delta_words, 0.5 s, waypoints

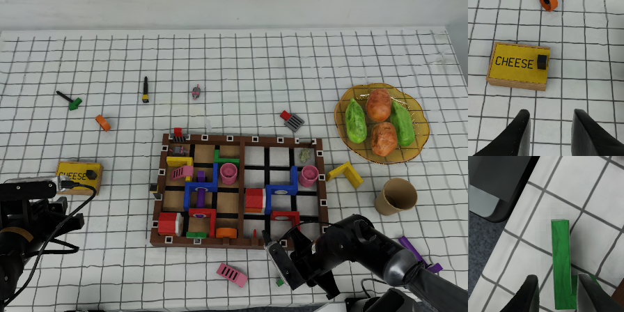R 149 794 97, -22 97 -13, -51 0 86, 22. L -311 632 193, -5 74 67, 100 0 7, 24. Camera 866, 2 91 42, 100 -2 0

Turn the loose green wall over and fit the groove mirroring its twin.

R left 8 down 31 near 1 ccw 2 open 1 L right 0 tipaway 0 close 1
